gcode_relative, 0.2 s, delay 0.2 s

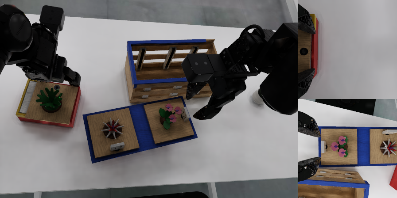R 410 -39 151, -3 21 -98, 98 18 0, 47. L 543 319 48, 26 -5 -97, -19 -98 0, 76. Camera 151 209 735, 43 -20 -88, -10 -98 17

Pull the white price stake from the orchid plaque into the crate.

T1 G91 G1 X-0.5 Y1.4 Z-6.5 A0.0 B0.0 C0.0 S46.2
T2 G91 G1 X-3.5 Y0.8 Z0.1 A0.0 B-0.1 C0.0 S76.1
